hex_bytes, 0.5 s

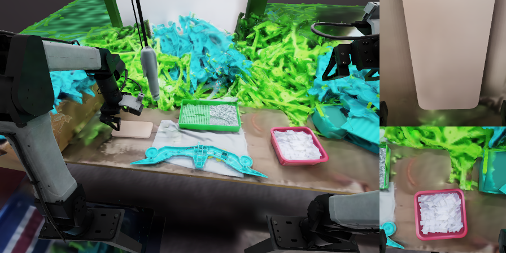R 376 246 362, 2 89 46, 100 0 -4, 98. L -269 494 462, -1 100 -2, -8 -2 -100, 98. Camera 553, -1 76 64, 100 1 0

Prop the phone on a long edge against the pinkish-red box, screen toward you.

8008008008008008000008128199707FE7FE7FF000
